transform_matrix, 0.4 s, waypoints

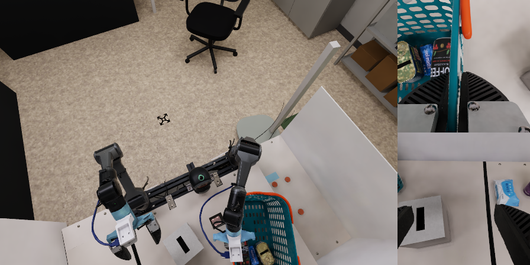R 210 -274 491, 78 4 -62, 4 -100 -1, 93. L 366 38 325, 46 -8 -88, -40 -91 -13, 8. Camera 247 -72 1352, -38 18 -91, 43 90 0
right matrix: 0.622 0.040 0.782 0.210 0.019 -0.999 0.036 -0.274 0.782 -0.008 -0.623 0.491; gripper: 0.093
left matrix: 0.790 -0.402 0.463 0.366 -0.414 -0.906 -0.081 0.038 0.452 -0.128 -0.883 0.325; gripper: 0.008

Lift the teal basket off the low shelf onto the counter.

right matrix: 0.622 0.040 0.782 0.210 0.019 -0.999 0.036 -0.274 0.783 -0.007 -0.623 0.491
left matrix: 0.756 -0.413 0.508 0.383 -0.432 -0.898 -0.087 0.039 0.492 -0.153 -0.857 0.317; gripper: 0.000
